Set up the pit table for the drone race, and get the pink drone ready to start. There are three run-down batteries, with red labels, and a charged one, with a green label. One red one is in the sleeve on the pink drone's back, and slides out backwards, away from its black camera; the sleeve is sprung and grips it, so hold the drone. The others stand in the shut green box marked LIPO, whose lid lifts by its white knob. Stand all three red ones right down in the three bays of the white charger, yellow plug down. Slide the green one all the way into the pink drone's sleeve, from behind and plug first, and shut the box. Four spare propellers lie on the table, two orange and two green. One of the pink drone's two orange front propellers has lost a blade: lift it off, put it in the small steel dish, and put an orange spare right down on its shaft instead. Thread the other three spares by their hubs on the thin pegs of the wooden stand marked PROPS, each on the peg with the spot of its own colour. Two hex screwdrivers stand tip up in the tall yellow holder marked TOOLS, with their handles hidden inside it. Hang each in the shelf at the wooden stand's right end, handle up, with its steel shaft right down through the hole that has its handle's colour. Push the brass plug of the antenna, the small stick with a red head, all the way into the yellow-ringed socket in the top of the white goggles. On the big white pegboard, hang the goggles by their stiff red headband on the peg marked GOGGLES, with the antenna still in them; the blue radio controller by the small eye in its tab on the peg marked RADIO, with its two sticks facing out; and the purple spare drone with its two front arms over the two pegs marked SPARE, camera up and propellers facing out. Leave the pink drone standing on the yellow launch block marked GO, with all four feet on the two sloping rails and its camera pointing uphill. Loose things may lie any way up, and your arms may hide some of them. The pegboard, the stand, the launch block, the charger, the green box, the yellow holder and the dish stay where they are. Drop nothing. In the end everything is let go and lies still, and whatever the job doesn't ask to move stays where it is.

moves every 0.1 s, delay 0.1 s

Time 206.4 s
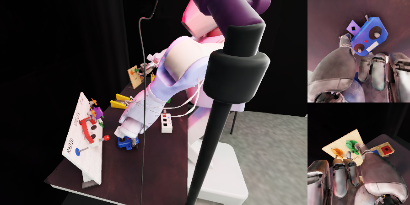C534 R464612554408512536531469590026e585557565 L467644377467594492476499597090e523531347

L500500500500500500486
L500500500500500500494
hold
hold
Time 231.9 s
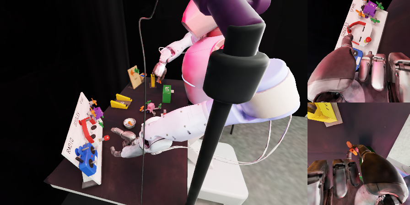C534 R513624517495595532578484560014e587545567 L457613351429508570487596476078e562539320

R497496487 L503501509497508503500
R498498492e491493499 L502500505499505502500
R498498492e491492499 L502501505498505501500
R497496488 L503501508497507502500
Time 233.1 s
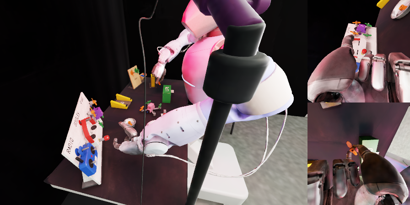C534 R510620503495594533577482561014e574542564 L461613361453509588468591473073e558538322

R499497492 L502500505499505502500
R498497489 L503501508498507502500
R497497486 L503501509497508503500
R497497486 L503501509497508503500
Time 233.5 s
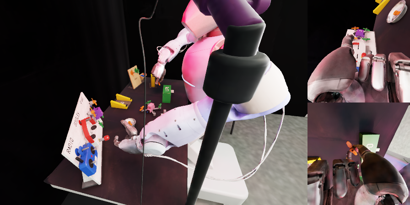C534 R509619498495594533577483561014e570541563 L462613365462510592462589474073e556538322

R499498492 L502500505498504502500
R499498492500499500500 L502500505498504502500e500502500
R498497489 L503501508497507503500
R497497487 L504501509497508503500
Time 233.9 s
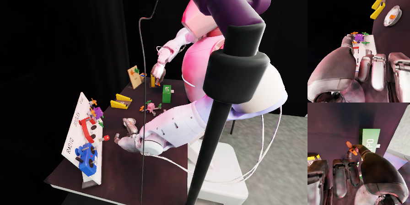C534 R509618494495594533577482562014e567541561 L463614367468512594457587474073e555537323

R497497487e487496494 L503500509497508503500
R499498492e492495496 L502500505499505501500
R498498492500499500500 L502501505499505501495
R498497488 L503501507497507503495
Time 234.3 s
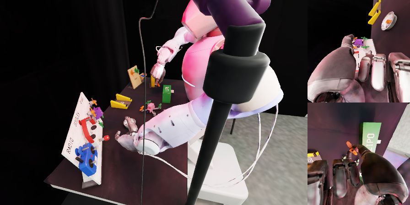C534 R508616489495594533576482562014e562540559 L464614371478514596451584477069e552537324

R497496487 L503500509497508503500
R498497487 L503500509497508503500
R499498492 L502501505498505502500
R498498492 L502501505498505502500
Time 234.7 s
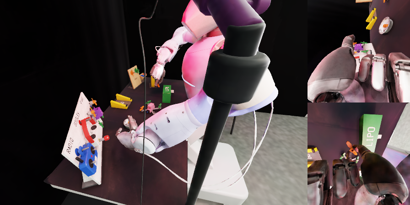C534 R508615485495594533576482563014e558540557 L465614373486517598447582478068e550537325

R497498488500499500500 L503501508498507502500
R497498486 L503500510497508503500
R498498486 L503500509497508503500
R499499492 L502500505499505502500
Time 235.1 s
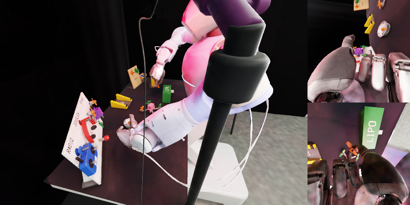C534 R507614480495594533575482563014e554541554 L467614377497520598441578482068e547536326

R498499492 L502501505498505502500
R497499489500499500500 L503501508497507503500
R498499486 L503500510497508503500
R498498486 L503500509497508503500
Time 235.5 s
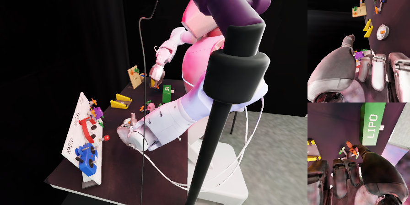C534 R506614475495594533575482564014e551540551 L468614381506524597436575485068e545536327

R499499492e493494494 L501500505499505502500
R498501492499499500500e493494494 L501500505499505502494
R497501488 L503501508497507502494
R498501486 L504500509497508503500
